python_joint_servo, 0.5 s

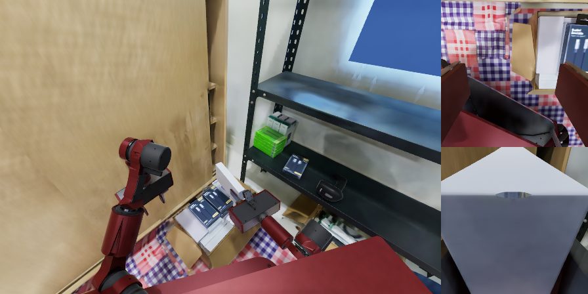R joints 105 -71 -123 -119 -10 48 33, 481 -171 514, 94 28 -21, 29 -96 0, 28. L joints -115 -125 125 -97 23 134 -63, 491 134 519, 10 5 -99, 53 -85 2, 59. Torso joints 174. Base. Head -14 40. Camera 89 -14 1087, 74 -18 -64, -24 -97 0
right.servo_j([1.829, -1.242, -2.155, -2.070, -0.169, 0.845, 0.570])
right.gripper.move(0.028)
left.servo_j([-2.005, -2.183, 2.190, -1.696, 0.404, 2.331, -1.092])
left.gripper.move(0.059)
torso.move(0.174)
base.move(0.000, 0.000, 0.000)
head.move(-0.243, 0.698)

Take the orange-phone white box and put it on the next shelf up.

right.servo_j([1.933, -1.547, -1.965, -2.282, -0.422, 1.370, 0.352])
right.gripper.move(0.000)
left.servo_j([-1.729, -1.906, 2.540, -2.123, 0.554, 2.340, -0.963])
left.gripper.move(0.060)
base.move(0.000, 0.000, 0.001)
head.move(-0.242, 0.697)
